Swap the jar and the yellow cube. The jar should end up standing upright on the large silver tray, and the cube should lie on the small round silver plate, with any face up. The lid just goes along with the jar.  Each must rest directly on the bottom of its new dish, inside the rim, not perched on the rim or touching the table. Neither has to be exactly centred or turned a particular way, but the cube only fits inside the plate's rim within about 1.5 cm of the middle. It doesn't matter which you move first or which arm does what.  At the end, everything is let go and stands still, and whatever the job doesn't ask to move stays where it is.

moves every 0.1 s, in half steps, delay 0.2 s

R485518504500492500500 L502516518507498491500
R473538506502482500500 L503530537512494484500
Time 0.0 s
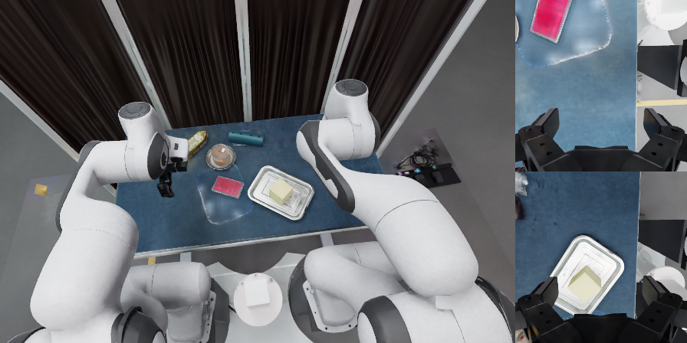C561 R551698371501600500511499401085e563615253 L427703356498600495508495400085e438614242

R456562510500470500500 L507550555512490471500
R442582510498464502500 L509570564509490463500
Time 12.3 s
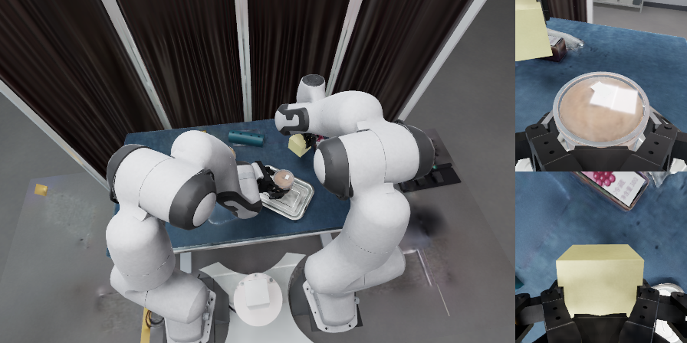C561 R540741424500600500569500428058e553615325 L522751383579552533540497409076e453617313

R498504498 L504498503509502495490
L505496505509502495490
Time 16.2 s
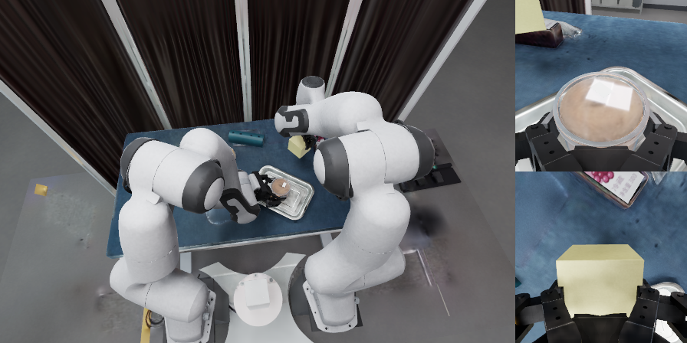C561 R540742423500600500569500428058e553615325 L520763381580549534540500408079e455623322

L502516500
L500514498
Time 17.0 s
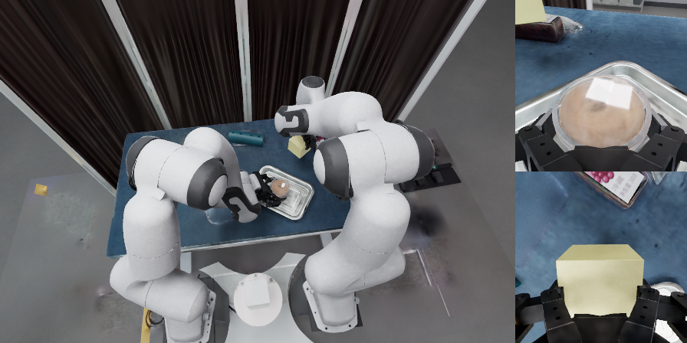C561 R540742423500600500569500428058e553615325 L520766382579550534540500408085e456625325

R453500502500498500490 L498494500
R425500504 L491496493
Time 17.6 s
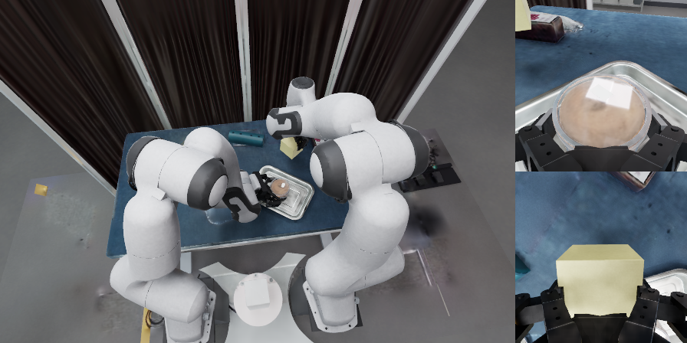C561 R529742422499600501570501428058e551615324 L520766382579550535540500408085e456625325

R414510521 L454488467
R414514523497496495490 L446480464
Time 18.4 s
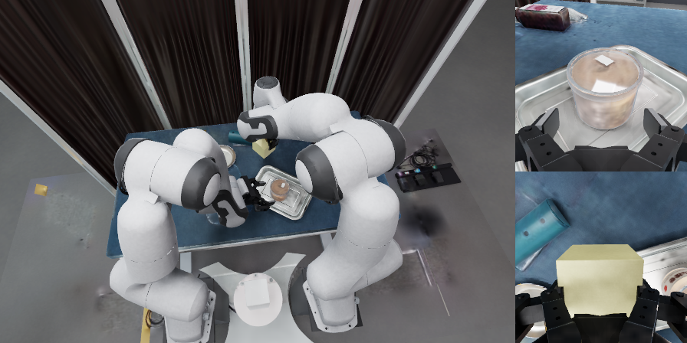C561 R501740422497600501571503429058e543618327 L508766378578551536541501409085e452622322

R410514524497496494490 L466388471
R412516524497496494490 L465388475
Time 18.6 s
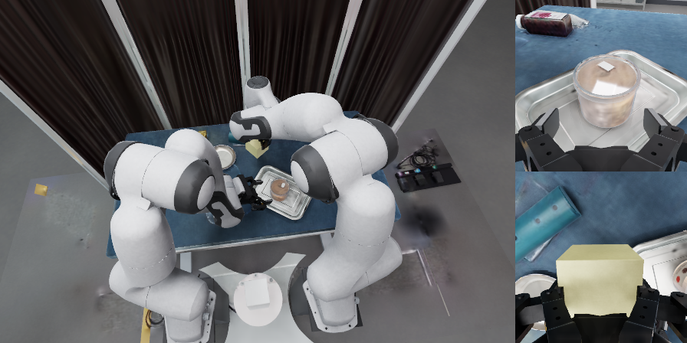C561 R493740422498600501571503430058e541619329 L505761378579550536541502409085e449619318

R410516524497496494490 L442404480
R408516524497496494490 L422422483
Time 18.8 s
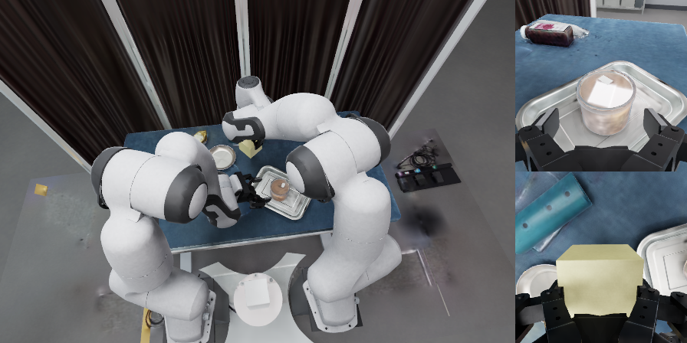C561 R486740422498600501572502430058e538621330 L504754377579549536540502409085e447615311

R410516524497496494490 L405440485
R410516526499496494490 L393464487495498503500
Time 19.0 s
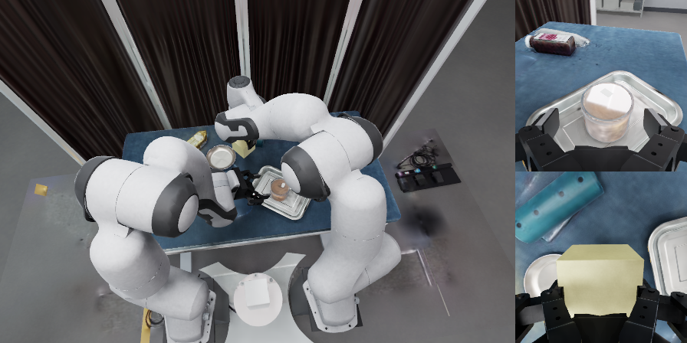C561 R479740422498600501572502431058e535622332 L502746377580548536540502408085e444612304

R410516526499496494490 L391480487494496501500
R412518526499496494490 L395490486494498501500
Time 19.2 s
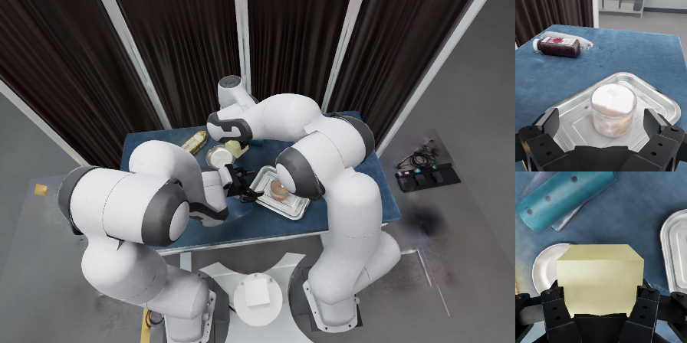C561 R472740422498600501573502431058e533625333 L495742378580549536540502408085e441610299

R422534526499498494490 L399494486
R432550527 L399494488496500497500
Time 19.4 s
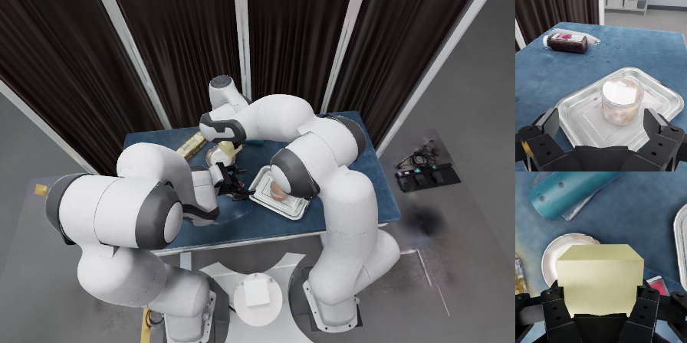C561 R463740423498600501573502432058e529628335 L485741379578550537542502409085e438609297

R442562526499498496490 L401492488
R462566525497498495490 L401492488496498497500
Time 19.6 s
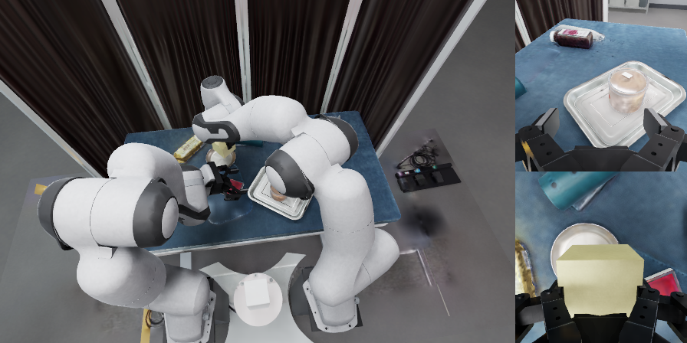C561 R459741423498600501574502432058e527630336 L480741380578550538542502409085e436609297

R476564525 L403494489
R488560527 L405494489494500499500
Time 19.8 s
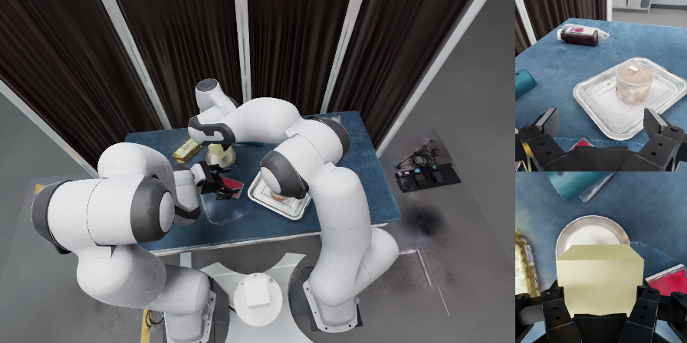C561 R454745423498600500574502433058e524633338 L472741381578550539543503410085e434609297

R494542525 L404494491494500499500
R495526524 L404494497494500497500
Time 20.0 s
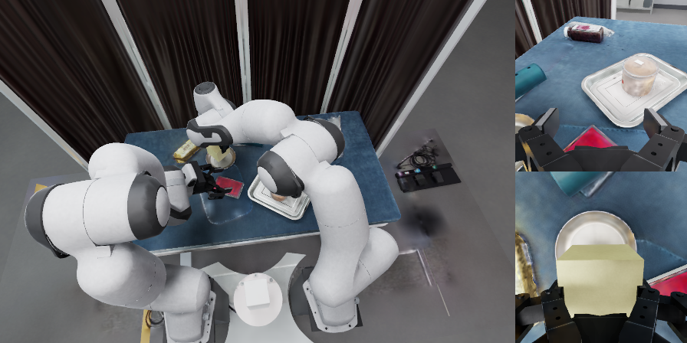C561 R453749423499600499574500433058e523636340 L465741381577550539544503410085e432609297

R495516524 L403496501494500497500
R497510524 L403500503494500499500
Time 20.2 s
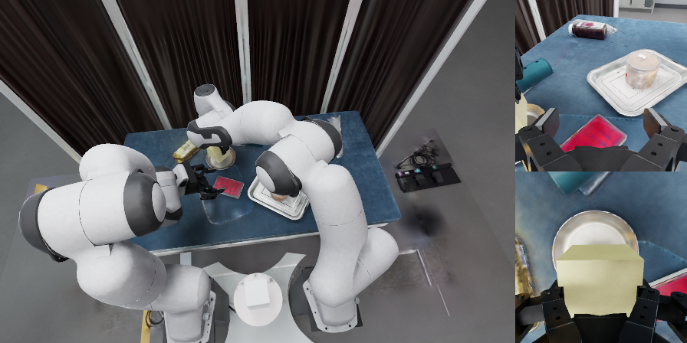C561 R453751423499600498574500433058e522637341 L458740381577550540545503411085e431609296

R497510522 L400506505492500499500
R498512518 L403510503492500499500
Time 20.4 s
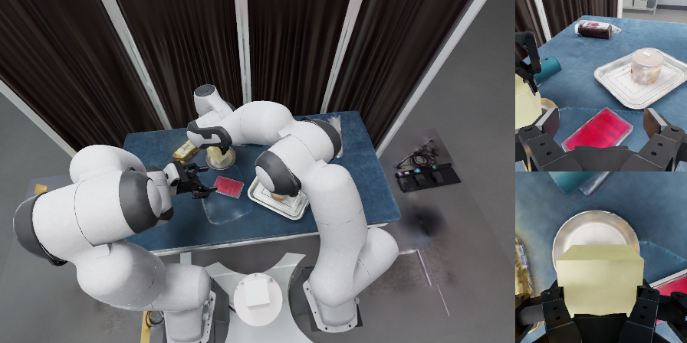C561 R452752423499600499574500433058e522638341 L451739381577549541546503411085e429609296

R498512512 L407512503492502499500
R499510506 L415514500490502499500
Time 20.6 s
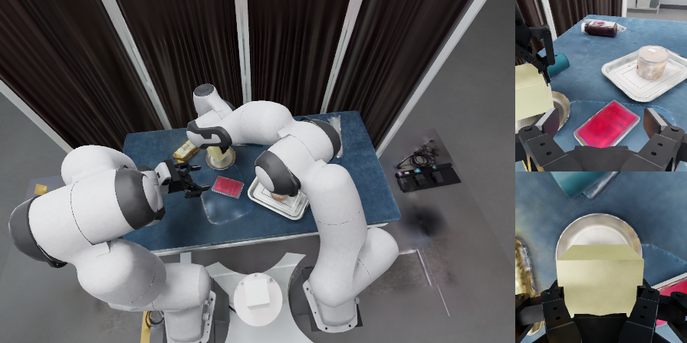C561 R452752425500600500574500433058e521638342 L444738382576549543547504412085e427609296

R502504502 L428516498490502499500
L440516496490504499500
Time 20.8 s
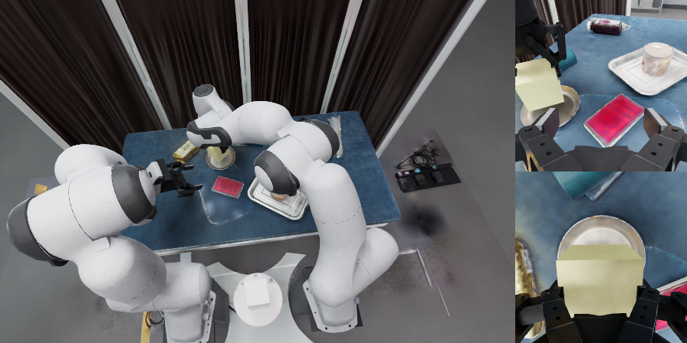C561 R452753426500600500574500433058e521639343 L437738383576549543548504412085e426610298

R502494498 L452514493490504499500
R503494496 L461512493490504497500
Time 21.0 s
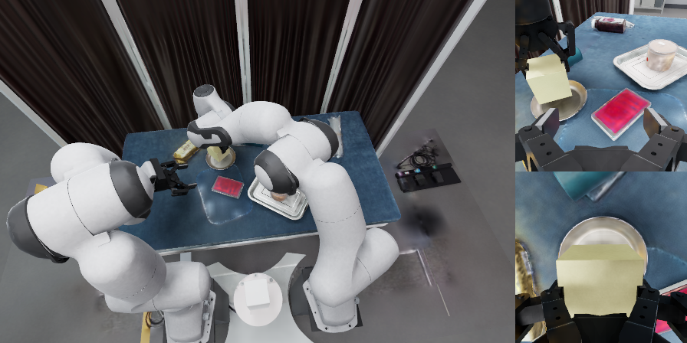C561 R452754426500600500574500433058e521640343 L431738384575549544548504413085e424610300

R503494494 L465510491490504497500
R503496494 L469510490492504499500
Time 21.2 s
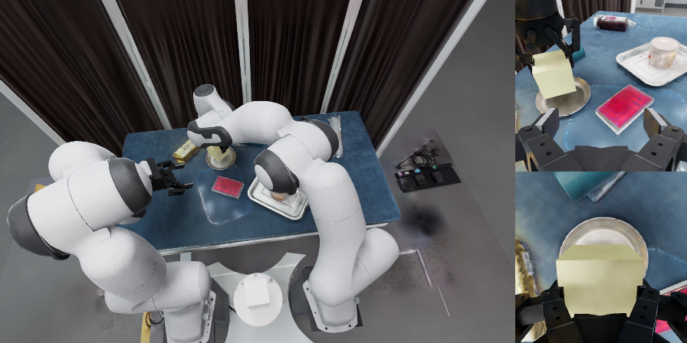C561 R452754427499600500574500433058e521640343 L428739385575549544549504413085e424611301

R505496495 L469510488492504499500
R505496495 L471510488492504499500
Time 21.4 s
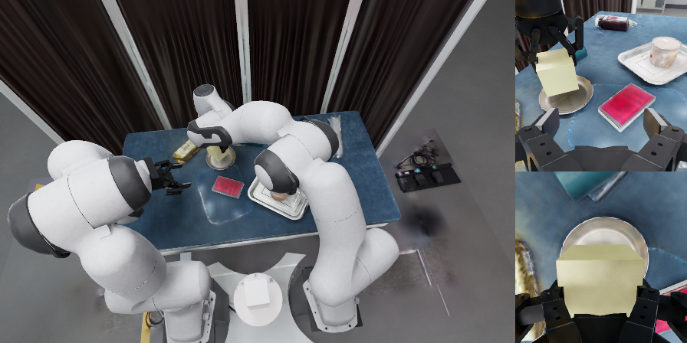C561 R452754426499600500574500433058e521640343 L426739385575549544549504413085e423611302

R505496497 L471510488492504497500
R503496496 L476510487490504497500
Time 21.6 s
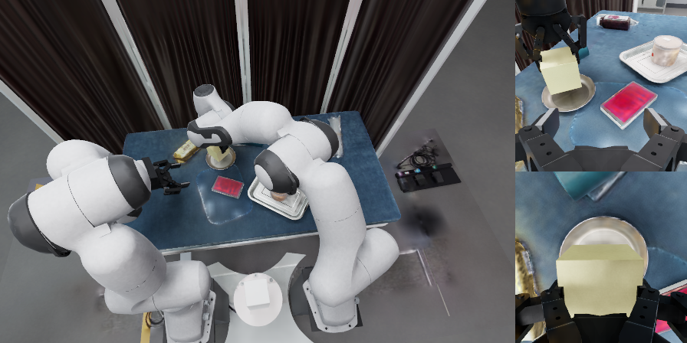C561 R452754426500600499574500433058e521640343 L424739386575549544549504413085e423612303

R503496496 L482512485490506499500
R502496498 L486512484490506499500
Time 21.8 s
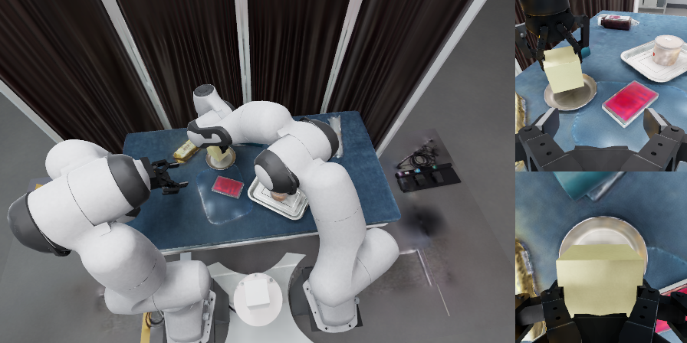C561 R452754426500600499574500433058e521640343 L423739386575549545549504413085e422612303

R502498498 L490510485492506499500
L492508485492504497500
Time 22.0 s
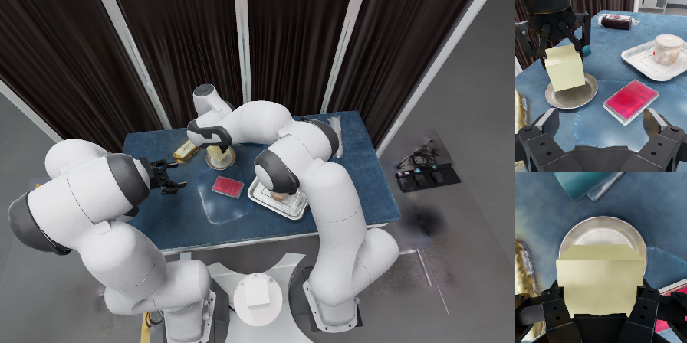C561 R452753426500600499574500433058e521640343 L422739386575549544549504413085e422612304

L492508485492504497500
L492508487492504499500
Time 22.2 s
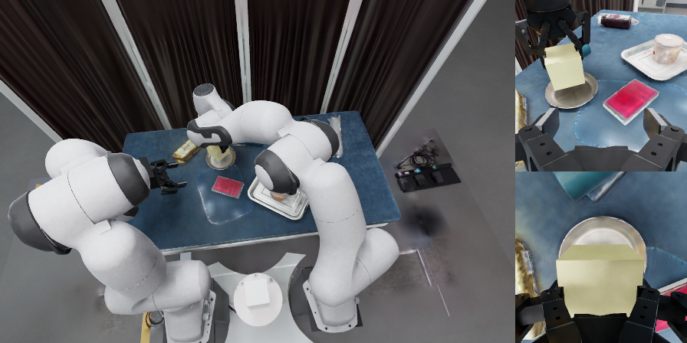C561 R452753426500600499574500433058e521640343 L422739385575549544548503413085e422612304

L495506493
hold
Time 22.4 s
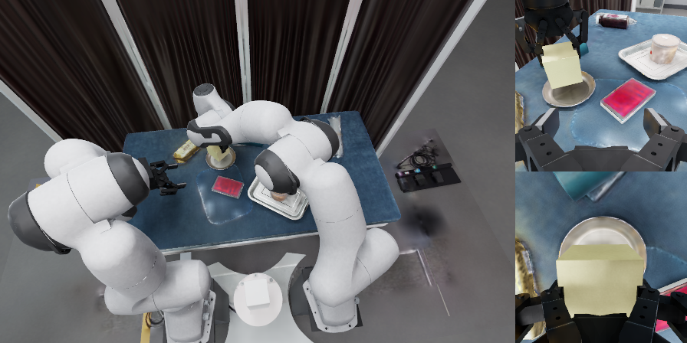C561 R452753426500600499574500433058e521640343 L421740384576550542548501412085e421612304

L504500503
L504500501
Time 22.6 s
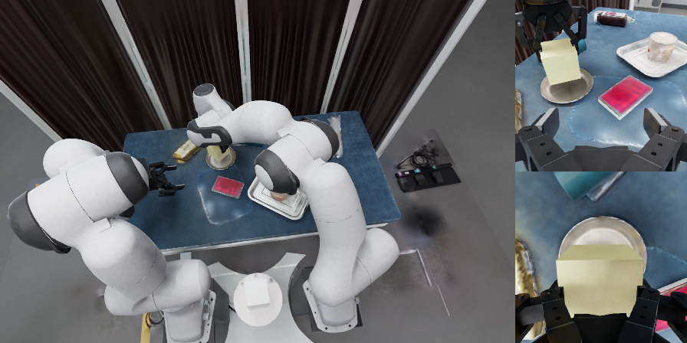C561 R452753426500600499574500433058e521640343 L421740384576550541547500412085e421613305

hold
hold
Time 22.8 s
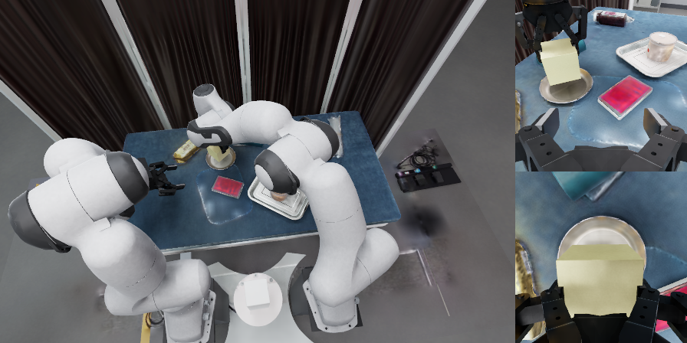C561 R452753426500600499574499433058e521640343 L421740384576550540547500412085e421613305

hold
hold
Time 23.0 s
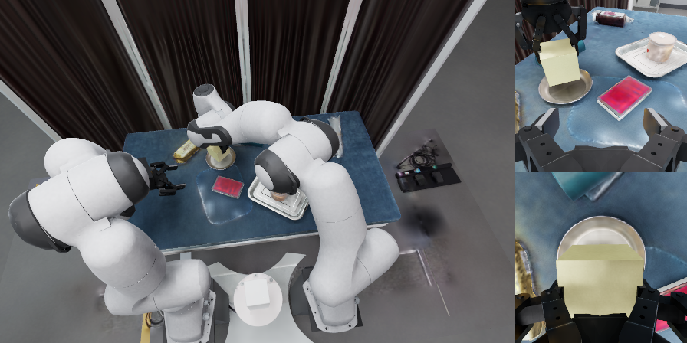C561 R452753426500600499574499433058e521640343 L421740384577550540547500412085e421613305

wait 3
R502522500
R504542501
R504560503
R501572506
R497574510
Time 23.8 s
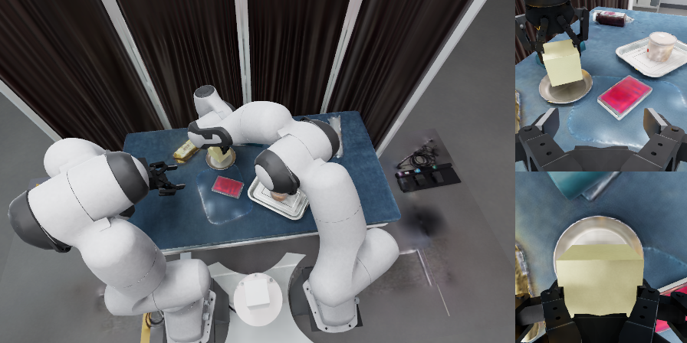C561 R453755425501600499574499433058e521640343 L421740384576550540547500412085e421613305

R492570511
R490550513
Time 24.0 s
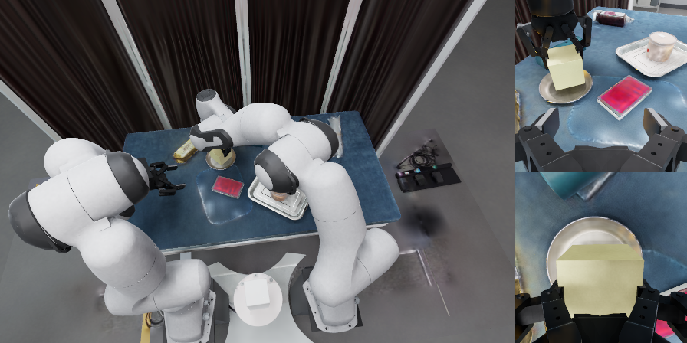C561 R454759424501600499574499433058e521641344 L421740384576550540547500412085e421613305

R488530513
R488516514
